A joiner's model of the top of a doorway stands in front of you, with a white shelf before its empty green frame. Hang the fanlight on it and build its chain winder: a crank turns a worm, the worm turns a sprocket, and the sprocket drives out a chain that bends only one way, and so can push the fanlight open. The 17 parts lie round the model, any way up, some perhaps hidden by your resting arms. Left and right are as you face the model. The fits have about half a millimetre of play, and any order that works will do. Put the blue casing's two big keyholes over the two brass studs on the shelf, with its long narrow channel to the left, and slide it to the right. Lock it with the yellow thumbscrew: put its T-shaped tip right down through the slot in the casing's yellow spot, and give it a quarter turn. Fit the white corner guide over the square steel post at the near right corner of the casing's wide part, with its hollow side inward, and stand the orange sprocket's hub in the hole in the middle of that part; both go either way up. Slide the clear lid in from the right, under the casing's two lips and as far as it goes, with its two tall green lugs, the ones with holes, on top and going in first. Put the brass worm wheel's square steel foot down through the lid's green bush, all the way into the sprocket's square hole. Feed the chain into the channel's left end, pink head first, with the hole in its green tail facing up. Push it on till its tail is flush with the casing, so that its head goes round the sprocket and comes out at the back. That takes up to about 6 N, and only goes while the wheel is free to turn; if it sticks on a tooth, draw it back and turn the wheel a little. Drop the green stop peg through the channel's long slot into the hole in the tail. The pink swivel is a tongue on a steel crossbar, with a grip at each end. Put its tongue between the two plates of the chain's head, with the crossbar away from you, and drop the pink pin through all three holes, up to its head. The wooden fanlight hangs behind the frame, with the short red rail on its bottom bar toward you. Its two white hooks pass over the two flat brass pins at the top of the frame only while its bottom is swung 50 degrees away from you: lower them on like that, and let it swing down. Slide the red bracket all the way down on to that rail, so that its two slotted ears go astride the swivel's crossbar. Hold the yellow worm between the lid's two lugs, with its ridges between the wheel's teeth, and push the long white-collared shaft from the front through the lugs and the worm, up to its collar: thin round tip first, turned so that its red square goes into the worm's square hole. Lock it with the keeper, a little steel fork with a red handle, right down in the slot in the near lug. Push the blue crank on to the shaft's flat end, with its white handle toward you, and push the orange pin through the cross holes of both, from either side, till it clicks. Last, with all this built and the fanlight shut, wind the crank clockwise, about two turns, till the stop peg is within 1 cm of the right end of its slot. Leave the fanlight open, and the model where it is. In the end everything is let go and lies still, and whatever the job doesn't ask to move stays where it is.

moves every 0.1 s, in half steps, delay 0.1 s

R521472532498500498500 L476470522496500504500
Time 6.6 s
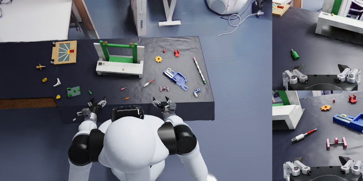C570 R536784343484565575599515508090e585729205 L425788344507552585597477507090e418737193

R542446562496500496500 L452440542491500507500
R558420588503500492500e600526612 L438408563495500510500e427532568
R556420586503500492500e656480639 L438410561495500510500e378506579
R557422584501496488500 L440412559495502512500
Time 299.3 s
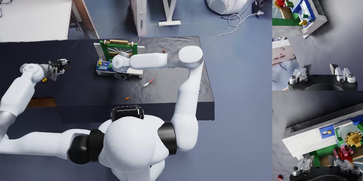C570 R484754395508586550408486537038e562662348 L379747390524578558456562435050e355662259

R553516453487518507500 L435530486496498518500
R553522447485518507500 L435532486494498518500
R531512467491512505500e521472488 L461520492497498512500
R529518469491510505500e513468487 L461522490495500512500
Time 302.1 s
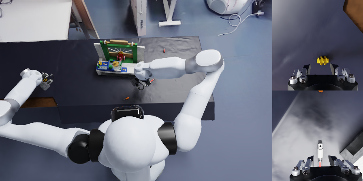C570 R514780367511598518438493578038e580659341 L320777377465587536433504426051e359658277

Re482472500 L488504497
R504498504 L496502500
hold
hold
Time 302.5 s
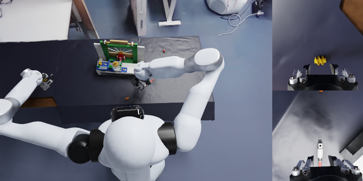C570 R514780367512598518437493578038e579657341 L319778376464586535433502426051e359658278

hold
hold
hold
hold
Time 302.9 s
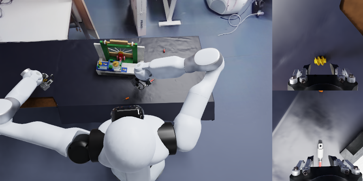C570 R514780367511598518438493578038e579657341 L319778376464586535433502426051e359658278

hold
hold
R502518504496500498500 L493516505500494502500
R503534506492500495500 L489528511500490504500
R505538507492502495500 L489530511498490504500
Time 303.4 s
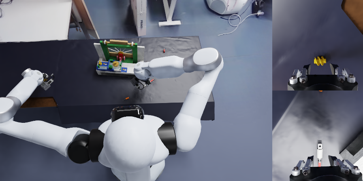C570 R514782368512598516437495578038e577657342 L318780377462586534435502424051e360658280

R503524506 L491520507498494502500
R504518502496500498500e475490508 L493514507498496502500
R502518502e471486507 L493514507
R505516507 L493512507
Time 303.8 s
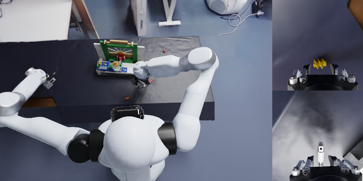C570 R514787368514598512437499578038e573659344 L317784378460586531439499421051e362660287

R506514505498502498500 L493512505500498502500
R502512500 L498506504
R502512500 L497508506
R502514500e480488502 L493510505
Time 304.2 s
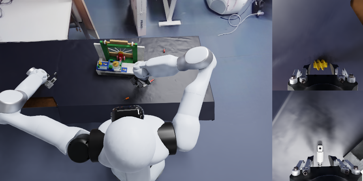C570 R515790369515598512438500578038e571658345 L316786379458586530439499420051e363662290

R502512500e476484502 L496510504
R506504505 L500504502
R504502502
hold
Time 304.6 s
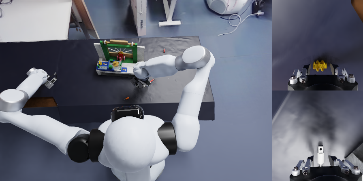C570 R515791369515598512438500578038e568657345 L315788380458586530440498420051e363663291

hold
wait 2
R500500498500500500462 L500500502502500498460
R500500498500500500462 L500500502500500500460
R500500498500500500474 L498500498500500500460
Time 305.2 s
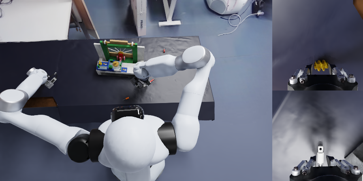C570 R515791369515598512438500578016e568657345 L315788380459586530439499420036e363663291

R500500498500500500485 L500500500500500500465
R500500498500500500485 L500500500500500500465
R500500500500500500485 L498500500500500500465
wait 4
R500484500 L500484500
R500468500 L500468498
